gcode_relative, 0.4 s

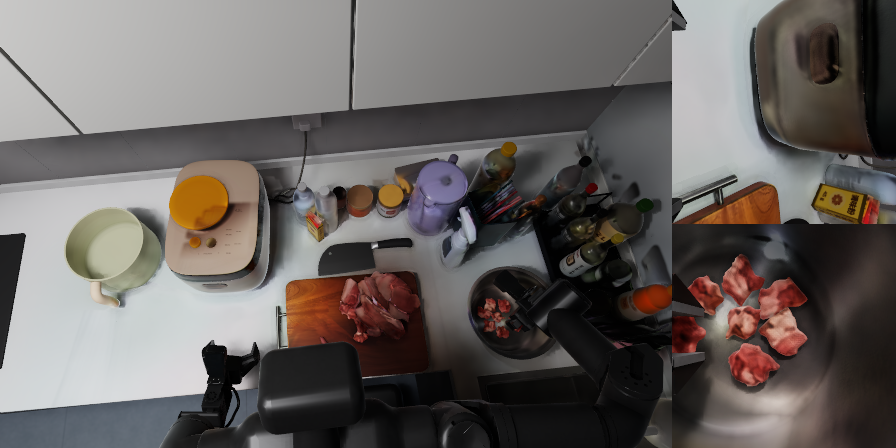R 240 -562 55, 2 1 -100, 59 -81 0, 27. L 256 229 110, 81 -12 -57, -15 -99 -1, 107. Camera 65 -45 1342, 38 -3 -93, -10 -99 -1

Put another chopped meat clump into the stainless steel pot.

T1 G91 G1 X-0.9 Y-1.2 Z-9.9 A0.2 B0.2 C-0.1 S42.5
